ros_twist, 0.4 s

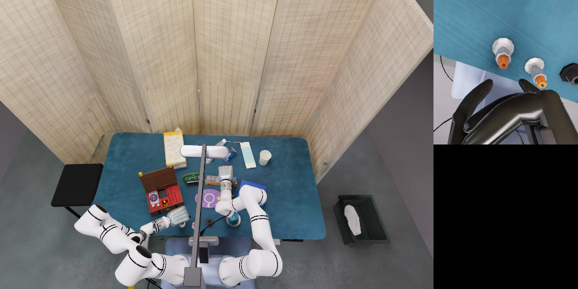R 510 -90 116, 12 35 -93, 99 4 15, 1, tips -18 106 103, -40 111 133, -43 79 93, -54 79 74, -68 84 61. L 266 138 102, -14 -9 -99, 40 -91 2, 31, tips 31 94 119, 53 122 135, 49 78 87, 63 78 74, 72 83 55. Camera -123 -33 1402, 56 -2 -83, 0 -100 2

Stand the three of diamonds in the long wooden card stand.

right_twist: {linear: {x: 0.036, y: -0.013, z: -0.019}, angular: {x: -0.06, y: -0.02, z: -0.09}}
right_gripper: {position: 0.000}
right_thumb: {thumb_x: 0.000, thumb_y: 0.000, thumb_z: 0.000}
right_index: {index_x: 0.000, index_y: 0.000, index_z: 0.000}
right_middle: {middle_x: 0.000, middle_y: 0.000, middle_z: 0.000}
right_ring: {ring_x: 0.000, ring_y: 0.000, ring_z: 0.000}
right_little: {little_x: 0.000, little_y: 0.000, little_z: 0.000}
left_twist: {linear: {x: -0.001, y: 0.004, z: -0.034}, angular: {x: 0.05, y: 0.00, z: 0.10}}
left_gripper: {position: 0.038}
left_thumb: {thumb_x: 0.000, thumb_y: 0.000, thumb_z: 0.000}
left_index: {index_x: 0.000, index_y: 0.000, index_z: 0.000}
left_middle: {middle_x: 0.000, middle_y: 0.000, middle_z: 0.000}
left_ring: {ring_x: 0.000, ring_y: 0.000, ring_z: 0.000}
left_little: {little_x: 0.000, little_y: 0.000, little_z: 0.000}
